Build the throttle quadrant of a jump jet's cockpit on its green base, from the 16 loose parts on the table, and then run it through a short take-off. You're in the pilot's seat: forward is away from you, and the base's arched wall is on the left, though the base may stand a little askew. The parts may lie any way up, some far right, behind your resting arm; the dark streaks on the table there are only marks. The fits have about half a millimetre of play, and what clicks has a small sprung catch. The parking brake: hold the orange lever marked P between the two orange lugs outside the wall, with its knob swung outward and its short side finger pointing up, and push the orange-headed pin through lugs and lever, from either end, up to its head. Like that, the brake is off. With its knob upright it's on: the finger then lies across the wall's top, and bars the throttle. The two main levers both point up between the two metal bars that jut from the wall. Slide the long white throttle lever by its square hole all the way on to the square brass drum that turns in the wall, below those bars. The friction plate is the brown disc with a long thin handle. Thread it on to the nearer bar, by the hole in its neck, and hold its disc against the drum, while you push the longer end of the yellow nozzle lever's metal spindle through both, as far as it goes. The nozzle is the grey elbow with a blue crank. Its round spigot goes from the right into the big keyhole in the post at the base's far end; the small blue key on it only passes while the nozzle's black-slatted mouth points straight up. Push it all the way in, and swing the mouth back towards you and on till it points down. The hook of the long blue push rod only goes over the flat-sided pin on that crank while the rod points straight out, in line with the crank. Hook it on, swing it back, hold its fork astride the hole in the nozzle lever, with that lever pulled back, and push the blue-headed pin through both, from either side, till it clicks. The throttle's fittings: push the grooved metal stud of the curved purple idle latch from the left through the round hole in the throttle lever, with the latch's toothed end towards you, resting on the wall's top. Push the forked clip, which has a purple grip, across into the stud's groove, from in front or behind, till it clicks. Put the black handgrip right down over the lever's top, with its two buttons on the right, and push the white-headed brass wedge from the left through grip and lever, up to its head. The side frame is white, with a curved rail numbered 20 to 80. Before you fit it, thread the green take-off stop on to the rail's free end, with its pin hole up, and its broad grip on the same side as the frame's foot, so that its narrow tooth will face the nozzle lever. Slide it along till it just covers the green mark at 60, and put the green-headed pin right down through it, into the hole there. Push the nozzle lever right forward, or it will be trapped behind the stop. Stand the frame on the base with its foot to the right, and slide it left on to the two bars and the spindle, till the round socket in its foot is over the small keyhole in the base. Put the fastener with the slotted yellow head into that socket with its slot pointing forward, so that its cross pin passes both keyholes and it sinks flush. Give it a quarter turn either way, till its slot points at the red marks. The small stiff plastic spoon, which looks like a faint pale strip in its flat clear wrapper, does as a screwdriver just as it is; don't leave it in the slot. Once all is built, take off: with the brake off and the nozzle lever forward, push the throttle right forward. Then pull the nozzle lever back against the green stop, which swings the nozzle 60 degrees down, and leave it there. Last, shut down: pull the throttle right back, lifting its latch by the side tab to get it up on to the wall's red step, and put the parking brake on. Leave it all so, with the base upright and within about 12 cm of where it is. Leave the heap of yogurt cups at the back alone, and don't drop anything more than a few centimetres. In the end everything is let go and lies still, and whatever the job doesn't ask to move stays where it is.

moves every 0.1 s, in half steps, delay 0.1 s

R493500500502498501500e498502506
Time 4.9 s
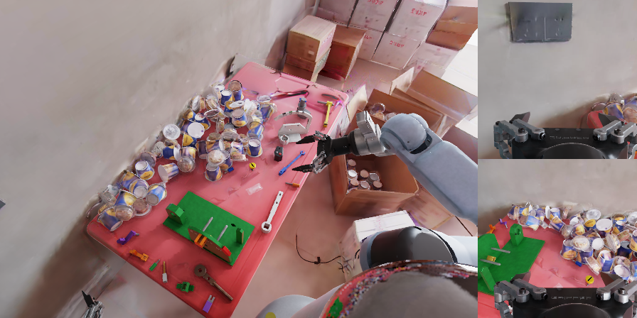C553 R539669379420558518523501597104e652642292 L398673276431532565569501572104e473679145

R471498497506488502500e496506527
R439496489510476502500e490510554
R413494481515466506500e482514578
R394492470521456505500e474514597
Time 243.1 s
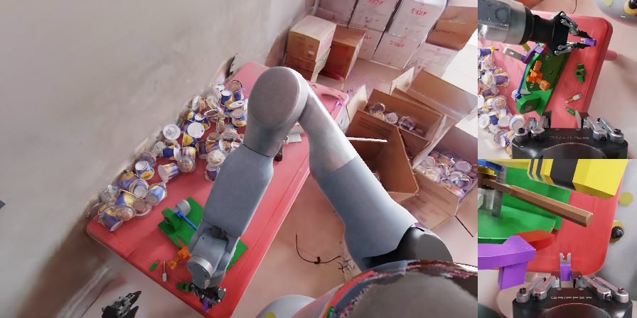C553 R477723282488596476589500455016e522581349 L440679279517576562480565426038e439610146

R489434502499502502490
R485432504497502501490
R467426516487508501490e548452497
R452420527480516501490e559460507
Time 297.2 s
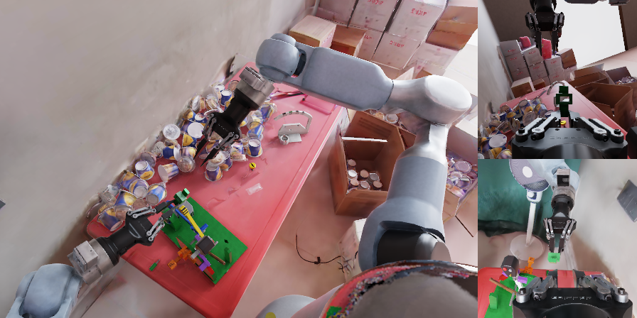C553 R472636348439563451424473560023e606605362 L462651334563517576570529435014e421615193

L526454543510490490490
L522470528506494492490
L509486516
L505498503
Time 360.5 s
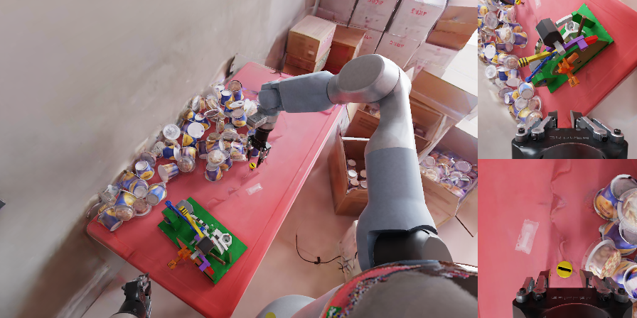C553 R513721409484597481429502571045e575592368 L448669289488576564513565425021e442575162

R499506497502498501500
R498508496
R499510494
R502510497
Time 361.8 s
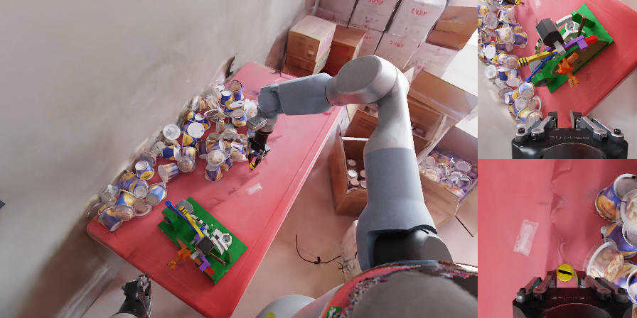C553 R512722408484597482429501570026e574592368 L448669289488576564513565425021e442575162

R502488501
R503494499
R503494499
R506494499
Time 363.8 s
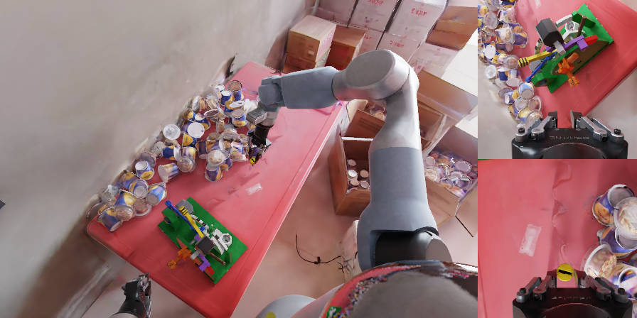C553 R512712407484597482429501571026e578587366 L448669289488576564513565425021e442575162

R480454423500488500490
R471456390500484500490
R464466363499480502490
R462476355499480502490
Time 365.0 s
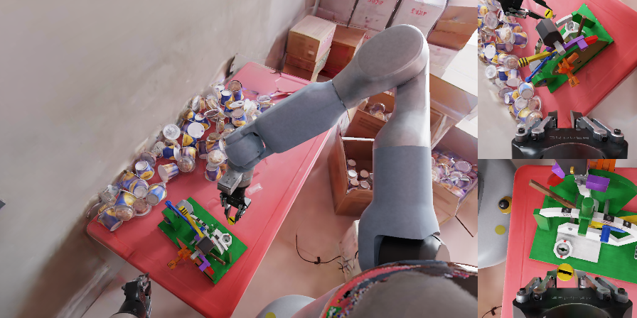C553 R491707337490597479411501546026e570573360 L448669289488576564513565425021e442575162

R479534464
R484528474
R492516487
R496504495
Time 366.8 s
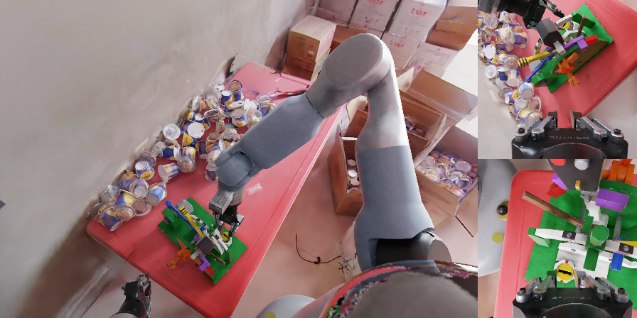C553 R487716332491597478411502546026e559577362 L448669289488576564513565425021e442575162

hold
hold
hold
R500500500
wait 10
R502504501
R502506501
R503510499
R502508501
R502508501
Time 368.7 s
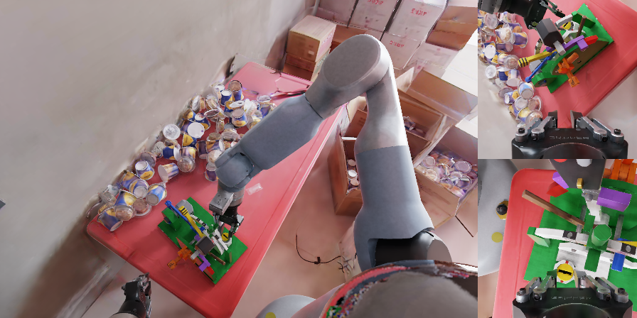C553 R487717332491597478411502545026e559578362 L448669289488576564513565425021e442575162

R502510501
R502512501
R502508501
hold
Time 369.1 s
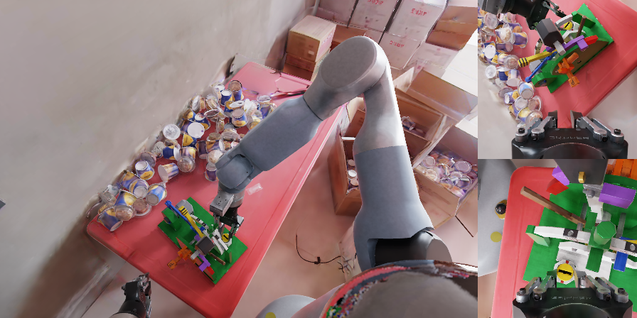C553 R488719332491597478411502545026e558579362 L448669289488576564513565425021e442575162

hold
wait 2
R500502500499500497514
hold
hold
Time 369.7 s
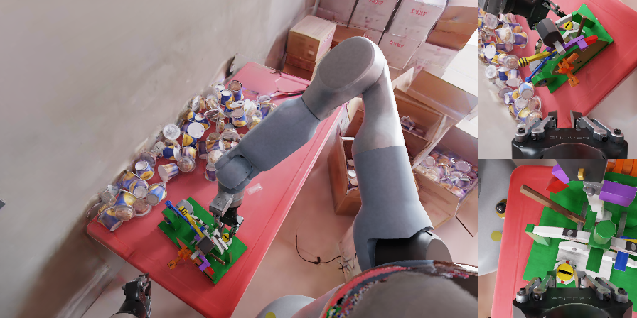C553 R488719333492597478411503545035e557579362 L448669289488576564513565425021e442575162

R499498497500500500494
R499498497500500500491
R501498498500500500493
hold
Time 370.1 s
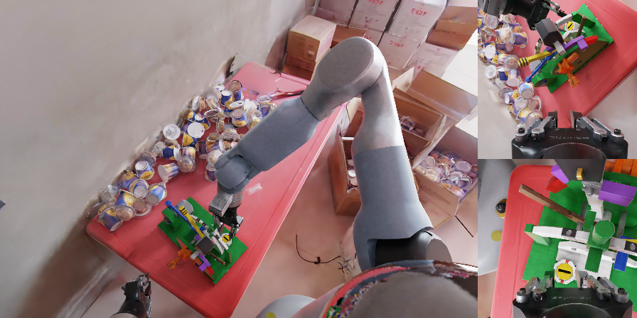C553 R488719332492597478411503545030e557579362 L448669289488576564513565425021e442575162

hold
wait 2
R501488503
R502476504499500502500
R503474507
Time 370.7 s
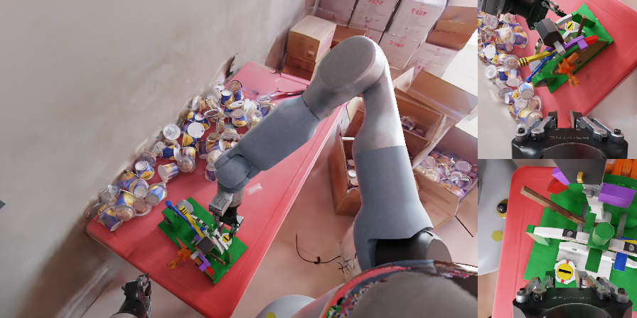C553 R488717333492597478411503545030e558578362 L448669289488576564513565425021e442575162

R504478505
R501488503
hold
hold
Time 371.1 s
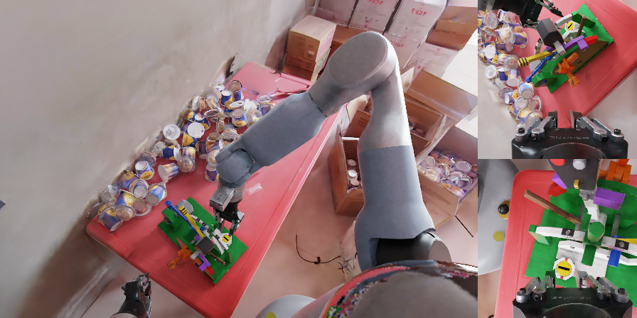C553 R488714333492597478411502545030e562576361 L448669289488576564513565425021e442575162

hold
R504478505
R506454512
R505444518501502503508
R505444521499502504508
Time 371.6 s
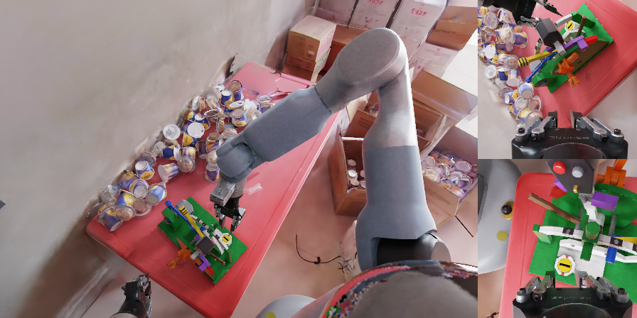C553 R489707335491597478411502545031e568575360 L448669289488576564513565425021e442575162

R521458544492512509506
R531470568484520516500
R549496602478532521500
R554512618473538528500
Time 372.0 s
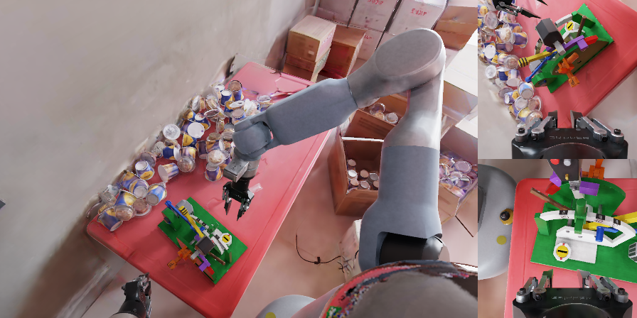C553 R495700347478593469417499556037e588581360 L448669289488576564513565425021e442575162

R560532624473540528500
R557542625473538528500
R550546610478534524500
R544550598482532519500
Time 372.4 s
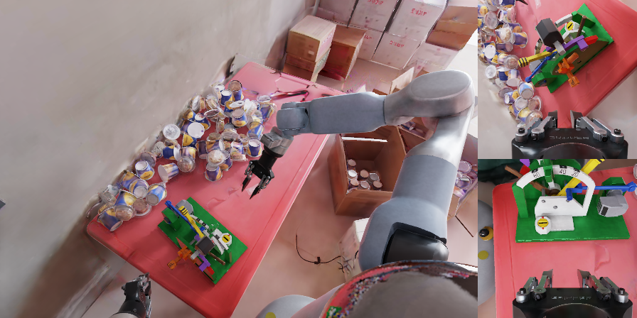C553 R507709370452579461434497575037e612603358 L448669289488576564513565425021e442575162

R532542573485524514500
R529540559488520511500
R523542550489516512500
R519548550489518512500e521624470
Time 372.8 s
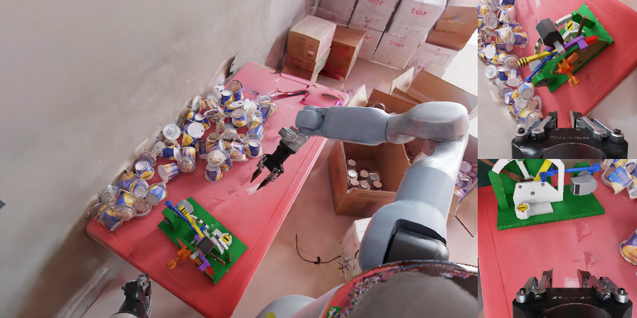C553 R514718382441570461445500583037e619623355 L448669289488576564513565425021e442575162

R507542539493514510500
R507538525497508505500
R502518511
R501506506
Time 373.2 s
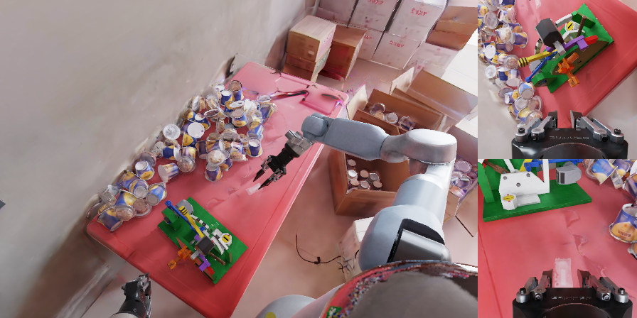C553 R515725386435566462451501587037e621637352 L448669289488576564513565425021e442575162

hold
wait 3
R499504497
R496506495501498498500
R496508495
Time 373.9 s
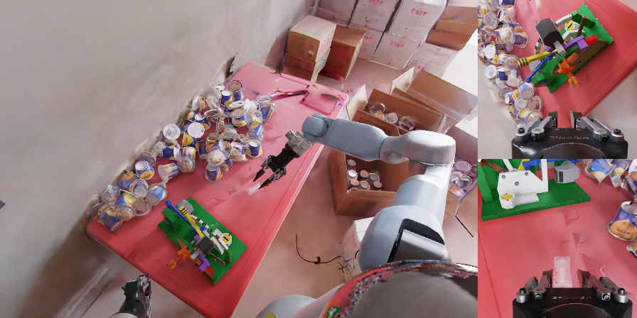C553 R515725387435566463450501587037e620638352 L448669289488576564513565425021e442575162

R496502495
R496504495
R496506495501500498500
R493506495
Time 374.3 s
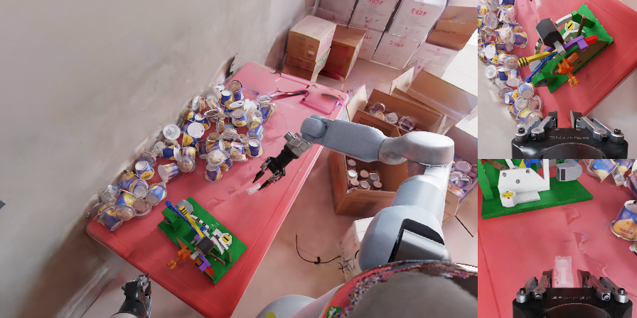C553 R514726386436567463450500587037e620639351 L448669289488576564513565425021e442575162

R495504497
R494504498
R492506497
R492506497
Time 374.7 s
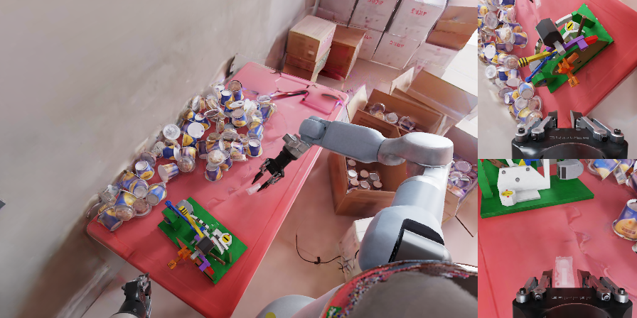C553 R513727385436567463450500587037e620640351 L448669289488576564513565425021e442575162

R495504497
R494504498
R494504498
R493504495
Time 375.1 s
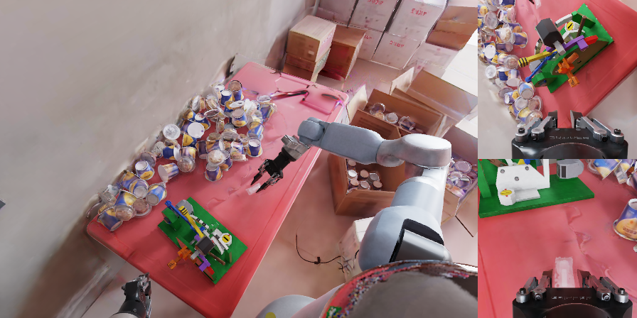C553 R512728384436567463450500587037e620641351 L448669289488576564513565425021e442575162

R497502498500500500463
R498502499500500500463
R500502500498502499474
R500502500498502499484
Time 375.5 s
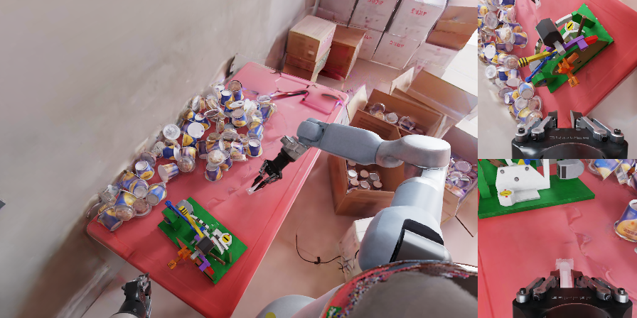C553 R512728384436567463450501587017e619642351 L448669289488576564513565425021e442575162

R500502500500500500484
R500502500501500498484
R500498500
R500494500
R502492501
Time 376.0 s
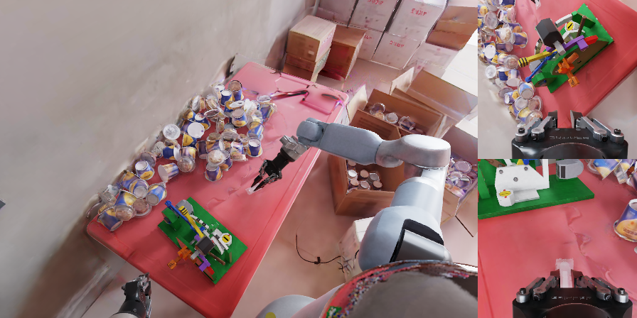C553 R512728384436567463450501587017e619641351 L448669289488576564513565425021e442575162

R500490500
R500490500
R500488500
R499488502
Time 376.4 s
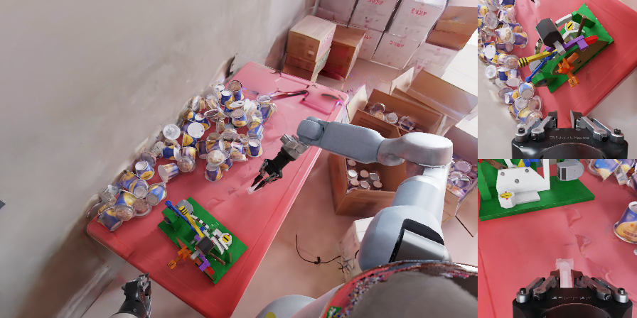C553 R512726384436567463450501587017e620640352 L448669289488576564513565425021e442575162

R499490502
R500494500
hold
hold
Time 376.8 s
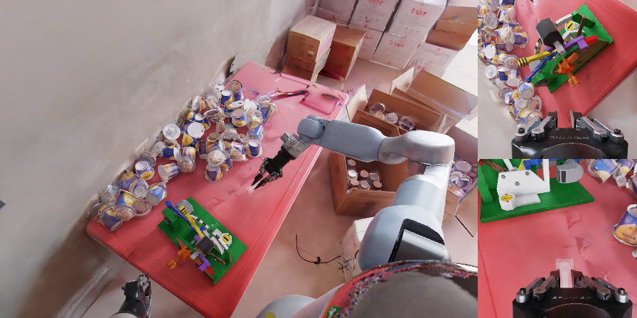C553 R512725384436567463450501587017e620637352 L448669289488576564513565425021e442575162

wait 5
R503490502504500498490
R509478504508498498490
R514478505515496496490
R515488503517496493490
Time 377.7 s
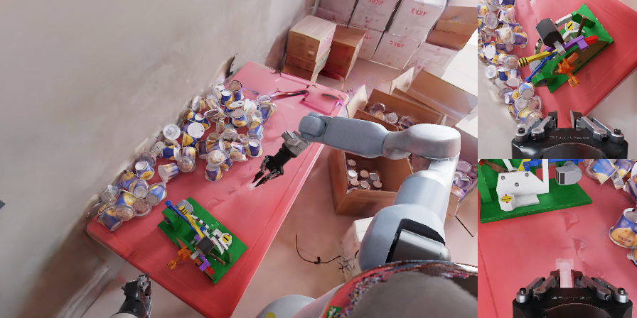C553 R513721386437570468450496587017e622632352 L448669289488576564513565425021e442575162

R515492496517494493490
R513494495518494495490
R512482496532492496490
R511472498548488494490
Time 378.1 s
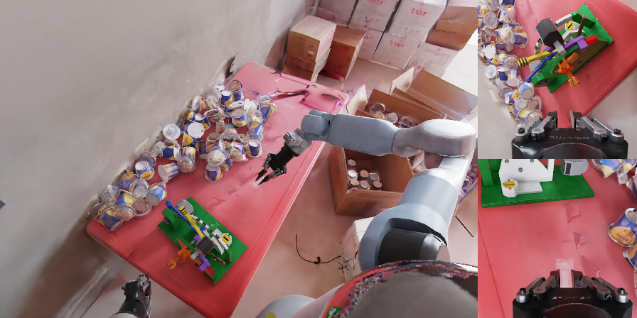C553 R517720388444580479446484582018e627630347 L448669289488576564513565425021e442575162

R502462487559482499490
R500464478566476500490
R496466471567472502490
R491468464566470507490
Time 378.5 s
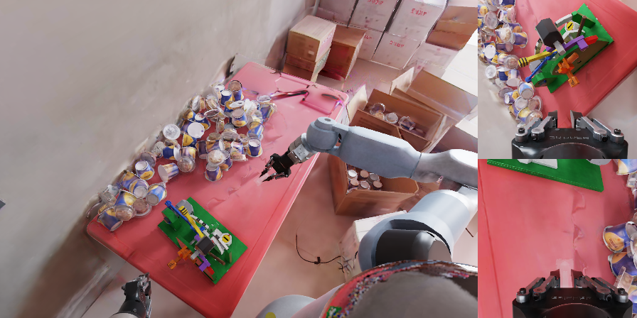C553 R519713387446583510434450557018e638640331 L448669289488576564513565425021e442575162

R491476460564466510490
R488478458561462511490
R488482458558460511490
R488486458555458512490
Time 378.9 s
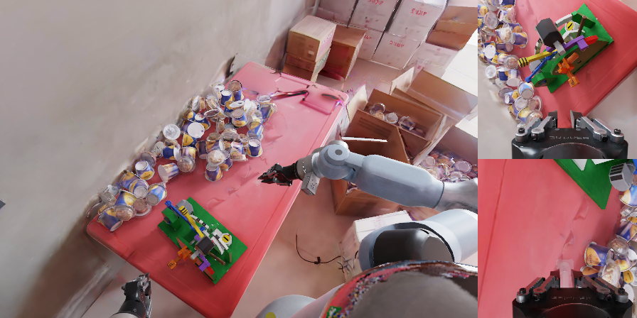C553 R516707382434568532431428507018e646643315 L448669289488576564513565425021e442575162

R491492457550456513490
R490494459548456511490
R490500462546454510490
R489500460546450510490
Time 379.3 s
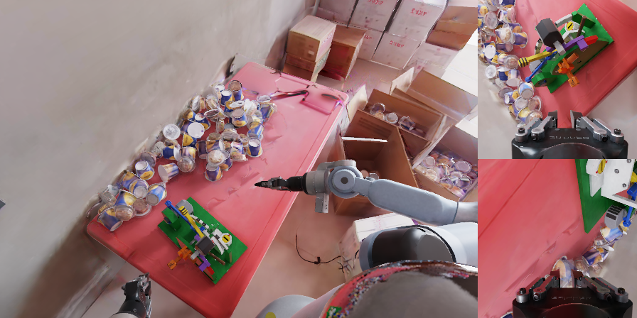C553 R512703372417548528445429456018e649643306 L448669289488576564513565425021e442575162

R489504463545446509490
R486504464543444508490
R486504464541444504490
R483506461540442501490
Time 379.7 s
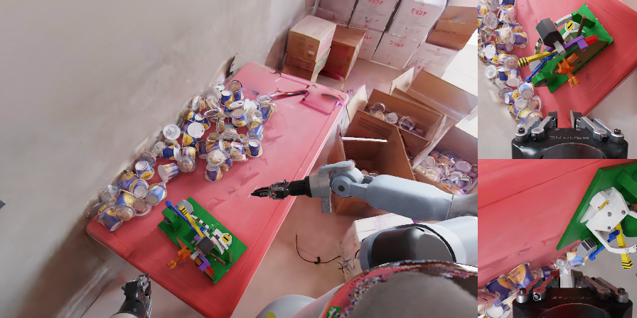C553 R508701362407536504477448418018e647639314 L448669289488576564513565425021e442575162

R479506461540440499490
R476504461539440496490
R474504457538440495490
R470504455539438493490
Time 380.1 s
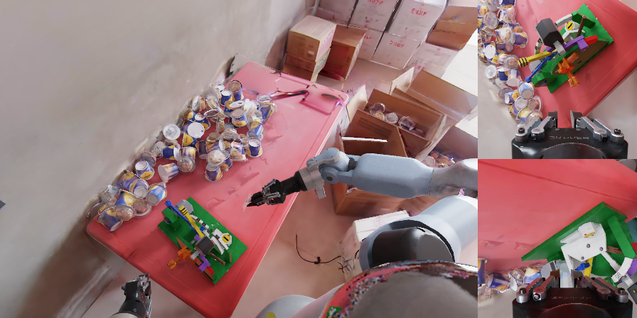C553 R503702351413541473518475405018e639632332 L448669289488576564513565425021e442575162

R465508452538438487490
R460508448537440485490
R456512440537442482490
R452516435536444479490
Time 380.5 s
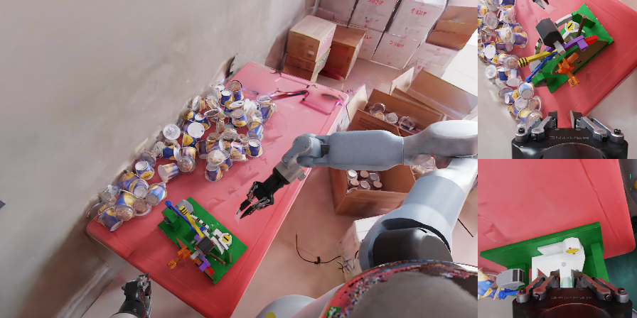C553 R496705340435560452556495418018e622620352 L448669289488576564513565425021e442575162

R457516446530456482490
R465516456522468486490
R482526477513484492490
R494532491505494496490
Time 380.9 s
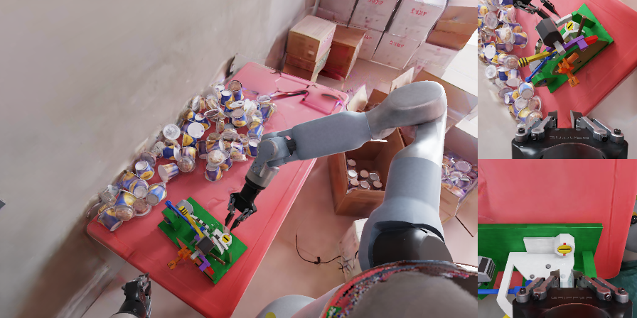C553 R489708330454573450575502434018e603608364 L448669289488576564513565425021e442575162

R504524501
R502510504
R499502504
R499502504
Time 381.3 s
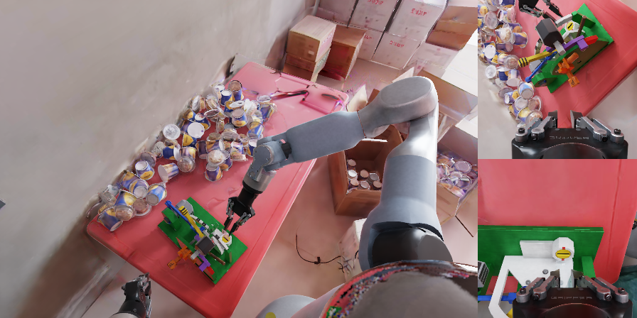C553 R489712330455574450575501434018e599607366 L448669289488576564513565425021e442575162

R501502503
R501502503
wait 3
R501504503
R501508503
R502510504
R503510502
R502508501
R500508500
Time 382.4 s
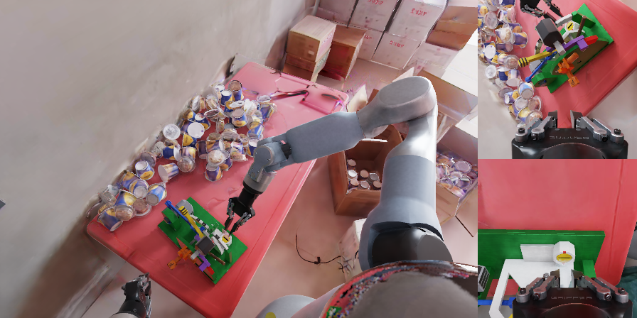C553 R490713331455574450575501434018e598607366 L448669289488576564513565425021e442575162

R500510500
R502510501
R502510501
R500510500
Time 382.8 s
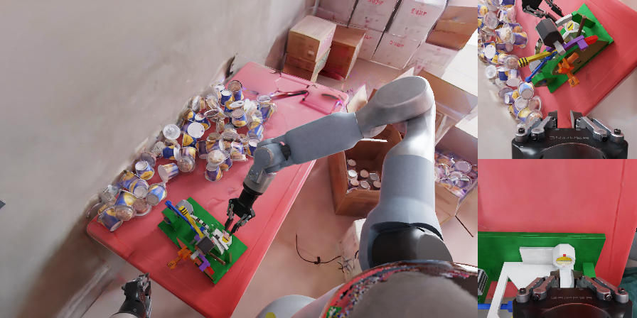C553 R490715331455574450575501434018e597607366 L448669289488576564513565425021e442575162

R500508500
R500504500
hold
hold
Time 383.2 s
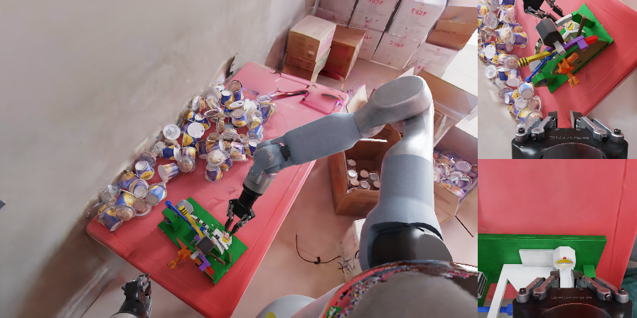C553 R490716331455574450575501434018e597607367 L448669289488576564513565425021e442575162

hold
R500500500500502500514
R500500500500500500506
hold
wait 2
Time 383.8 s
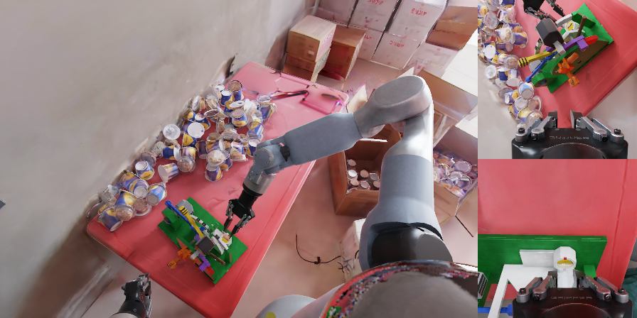C553 R489716331455574450575501434023e596607367 L448669289488576564513565425021e442575162

hold
R498504496
R495510494
R493512493
R495512494
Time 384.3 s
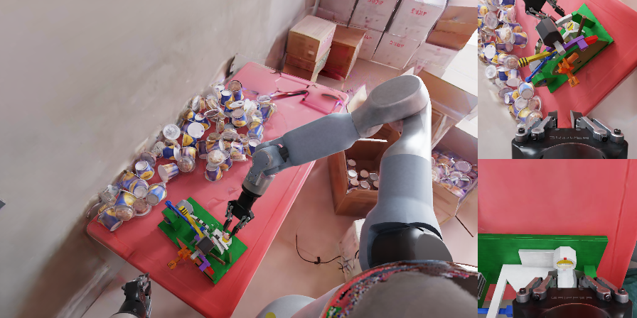C553 R489717330455574450575501434023e595606367 L448669289488576564513565425021e442575162

R498506496500500500477
R501502498500500500477
R500500500500500500483
R500500500500500500483
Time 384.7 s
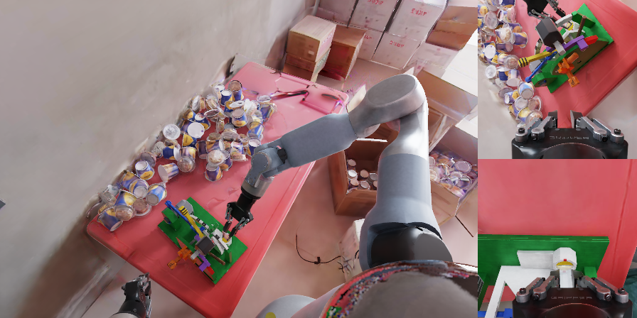C553 R488718329455574450575501434018e595607367 L448669289488576564513565425021e442575162

R500500500500500500483
R500500500500516500490
R497500501500532500490
R499500497499538502490
R499500497502540501490
R501500498500542500490
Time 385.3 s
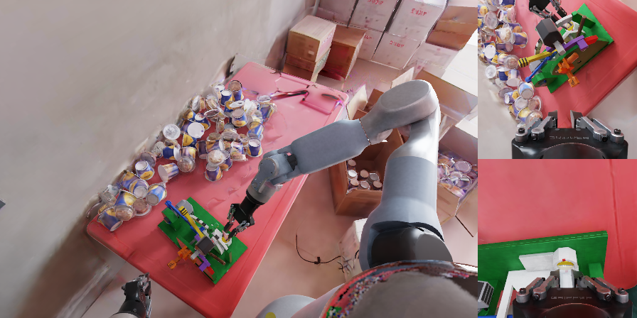C553 R487718329443574463555501417018e603610364 L448669289488576564513565425021e442575162

R501500498500540500490
R500500500500540500490
R501500498500540500490
R501500498500540500490
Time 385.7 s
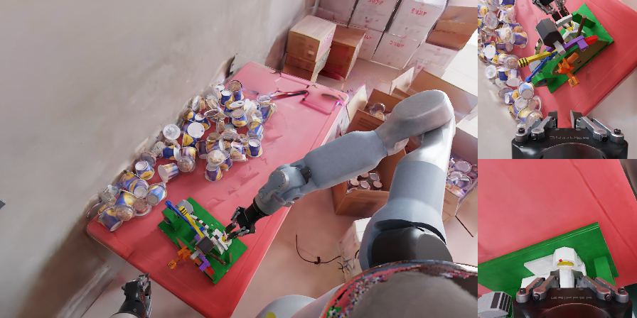C553 R486718330435574482528501404018e610613361 L448669289488576564513565425021e442575162

R501500498500540500490
R501500498500540500490
R501500498500540500490
R501500498494538501490
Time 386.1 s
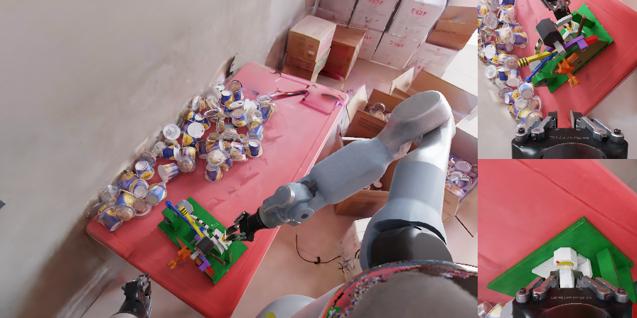C553 R486718331433574502497500400018e607613362 L448669289488576564513565425021e442575162

R501500498490538500490
R501498498489538502490
R501498498491536503490
R501500498489536505490
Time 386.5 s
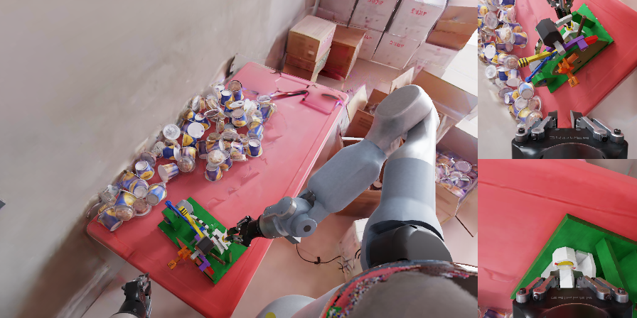C553 R486718332434573516469493405018e598612366 L448669289488576564513565425021e442575162

R501500498488538504490
R501500498489538505490
R501500498491536506490
R501496498492530504490
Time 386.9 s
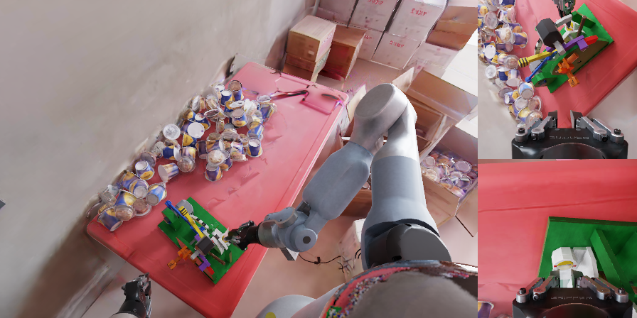C553 R486718333438573529444484419018e588614370 L448669289488576564513565425021e442575162

R501492498493524503490
R501480498496512502490e508512498
R499470497e535506492
R500480500
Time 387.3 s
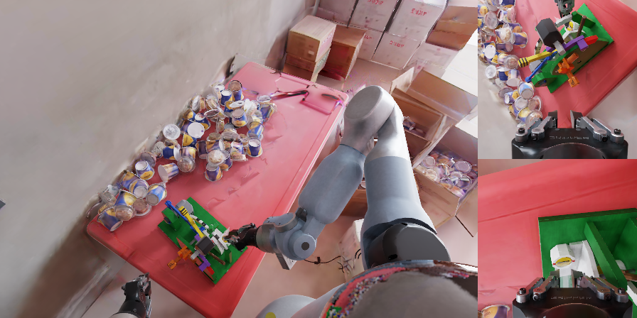C553 R486714333440573533436481426018e584616370 L448669289488576564513565425021e442575162

R498492499
hold
hold
R516500516
R529500532
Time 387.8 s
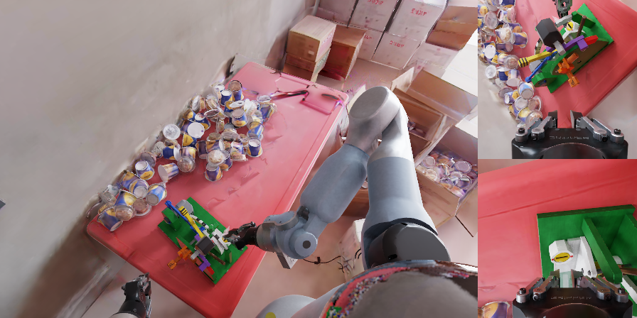C553 R487713334440573533436480426018e592616368 L448669289488576564513565425021e442575162

R540500545
R542498548
R536502547487512501490
R525504544473524501490
